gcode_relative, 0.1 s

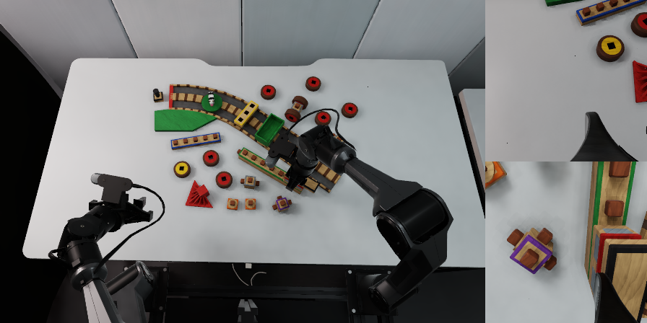R 298 -109 93, 1 2 -100, 85 -52 -1, 30. L 197 314 172, 56 -10 -82, -17 -99 0, 37. Camera -5 37 954, 37 1 -93, 2 -100 0

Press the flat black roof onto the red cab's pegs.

T1 G91 G1 X0.4 Y0.1 Z0.2 A0.0 B0.0 C0.0 S15.7
T2 G91 G1 X0.0 Y0.0 Z0.0 A0.0 B0.0 C0.0 S38.1
